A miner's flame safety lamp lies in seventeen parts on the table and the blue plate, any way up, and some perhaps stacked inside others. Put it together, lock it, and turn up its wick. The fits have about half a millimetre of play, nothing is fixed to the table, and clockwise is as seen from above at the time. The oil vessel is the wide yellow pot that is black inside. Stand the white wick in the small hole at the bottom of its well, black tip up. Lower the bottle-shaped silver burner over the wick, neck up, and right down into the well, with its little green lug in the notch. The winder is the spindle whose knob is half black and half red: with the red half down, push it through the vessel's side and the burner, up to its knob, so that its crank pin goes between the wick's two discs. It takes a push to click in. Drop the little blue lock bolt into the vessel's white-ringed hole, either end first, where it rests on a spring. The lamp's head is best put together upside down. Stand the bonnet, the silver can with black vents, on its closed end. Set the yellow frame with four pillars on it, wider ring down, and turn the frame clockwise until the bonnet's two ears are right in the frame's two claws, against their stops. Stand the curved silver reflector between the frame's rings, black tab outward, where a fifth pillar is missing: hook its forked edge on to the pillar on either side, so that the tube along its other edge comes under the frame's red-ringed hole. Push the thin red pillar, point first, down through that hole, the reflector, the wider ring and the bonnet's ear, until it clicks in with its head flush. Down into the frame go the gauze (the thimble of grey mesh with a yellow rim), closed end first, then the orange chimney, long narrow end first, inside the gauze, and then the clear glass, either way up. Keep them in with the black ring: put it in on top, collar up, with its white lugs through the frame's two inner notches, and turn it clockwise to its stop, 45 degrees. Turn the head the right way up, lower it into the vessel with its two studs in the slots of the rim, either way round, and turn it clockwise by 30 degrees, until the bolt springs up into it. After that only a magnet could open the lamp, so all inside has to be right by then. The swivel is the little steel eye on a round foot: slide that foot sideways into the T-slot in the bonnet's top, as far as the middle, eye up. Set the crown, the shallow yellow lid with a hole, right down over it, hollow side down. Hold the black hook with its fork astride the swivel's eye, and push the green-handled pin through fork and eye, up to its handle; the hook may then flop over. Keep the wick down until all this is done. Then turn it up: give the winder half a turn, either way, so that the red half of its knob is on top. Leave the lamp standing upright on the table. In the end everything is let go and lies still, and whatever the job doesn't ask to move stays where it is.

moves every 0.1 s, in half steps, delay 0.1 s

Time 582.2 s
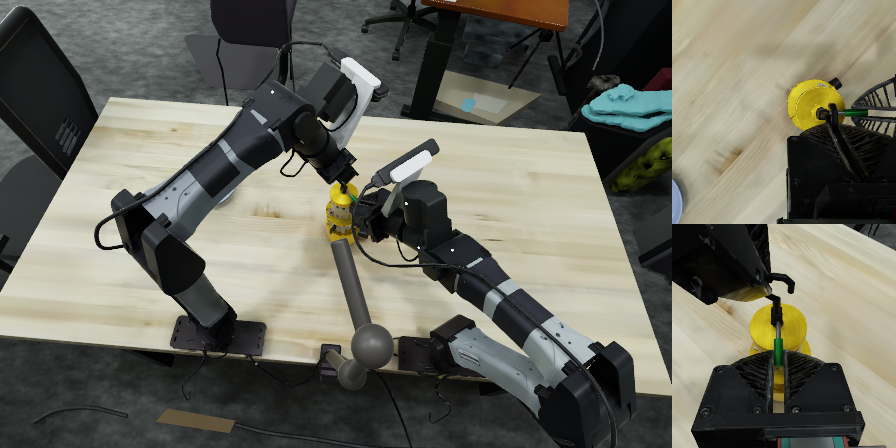C561 R517667358445547569578501562009 L510654364536589529561501421006

R500508494
R500510496
R500510496
R498510496
R498510496
R500510496
R500510496
R499510492
R501510488
R501510488
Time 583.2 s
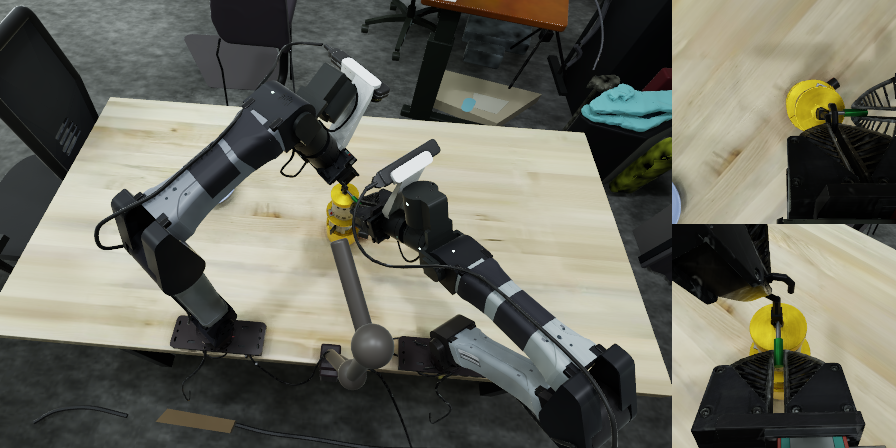C561 R518667357445547569578501562009 L511654364537589528561500421006

R499510490
R499510490 L496500504
R497510490 L496502504
R497510490 L496502504
